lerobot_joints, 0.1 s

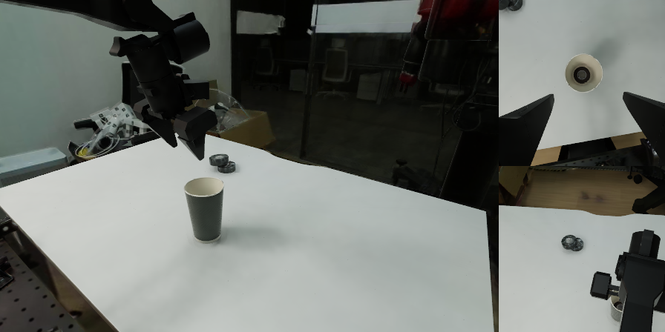R joints -12 109 102 -66 -1 -2, 418 -89 235, 30 -5 -95, -17 -99 0, 86. Camera 78 -471 432, 75 51 -43, 57 -82 1
{"j1.pos": -12.4, "j2.pos": 109.0, "j3.pos": 102.1, "j4.pos": -65.7, "j5.pos": -0.9, "j6.pos": -2.3, "grip.pos": 100}

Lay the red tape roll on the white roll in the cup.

{"j1.pos": -12.2, "j2.pos": 106.5, "j3.pos": 99.5, "j4.pos": -63.9, "j5.pos": -0.1, "j6.pos": -0.3, "grip.pos": 100}
